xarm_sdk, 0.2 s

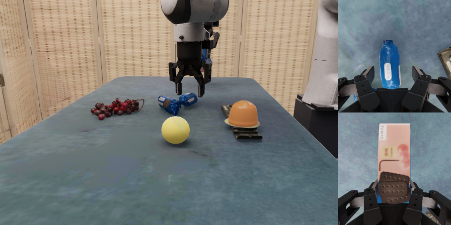R 410 -461 141, 7 23 -97, -95 31 0, 47. L 450 -182 49, -3 1 -100, -89 45 3, 66. Camera 447 668 241, 8 -95 -29, -100 -8 -1
right.set_servo_cartesian([409.7, -460.8, 140.6, 179.8, 14.1, -108.0])
right.set_gripper_position(471)
left.set_servo_cartesian([449.9, -181.8, 49.5, 178.3, -0.3, -116.8])
left.set_gripper_position(660)

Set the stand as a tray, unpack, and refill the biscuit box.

right.set_servo_cartesian([409.5, -460.7, 140.4, 179.7, 14.0, -108.0])
right.set_gripper_position(302)
left.set_servo_cartesian([453.4, -185.8, 38.8, 179.9, -0.1, -114.9])
